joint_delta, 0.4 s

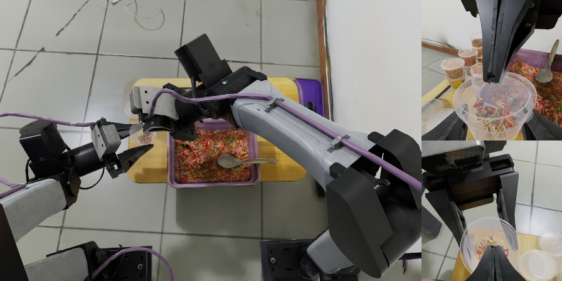R joints 35 102 70 -27 -47 -49, 269 106 164, -13 81 -58, 99 14 -3, 0. L joints 14 85 17 25 77 42, 261 127 128, 40 -90 -15, -91 -41 0, 44. Camera 60 1 727, 30 -3 -95, -4 -100 2

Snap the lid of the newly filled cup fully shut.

R506487487512512508500 L500501500502500500499
